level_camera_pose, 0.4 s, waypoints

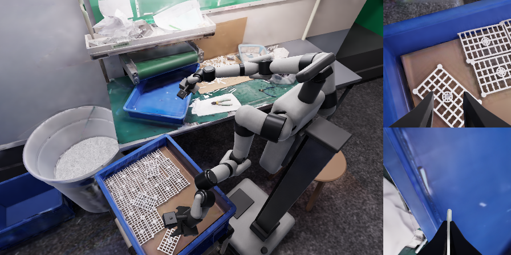R -34 869 1008, -28 95 14, -83 -31 46, 2. L -70 872 257, -67 72 -21, -31 -1 95, 25. Camera 983, 0 75 66, 100 0 0
R492717502472595514417469546002 L483718314433572479469499595025

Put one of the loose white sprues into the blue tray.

R479720495467593513412464532000 L483718314433572479469499595026
